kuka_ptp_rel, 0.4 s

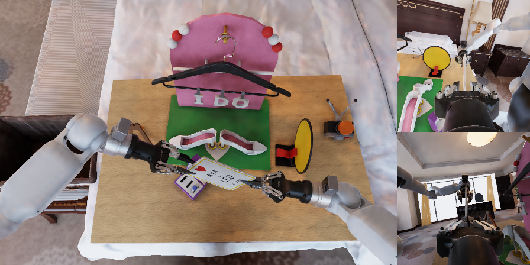R joints -7 29 -61 90 82 29 -61, 388 -56 274, 2 99 12, 99 0 -17, 4. L joints 14 -23 22 -101 -55 20 66, 393 94 314, -7 -90 -43, -99 0 17, 31. Camera 167 26 1077, 40 8 -91, 14 -99 -2

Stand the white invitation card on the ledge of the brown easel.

R: GRIP(0.0)
L: PTP_REL {A1 0.25, A2 -0.46, A3 0.13, A4 -0.30, A5 0.11, A6 -0.02, A7 -0.82}
L: GRIP(0.0)
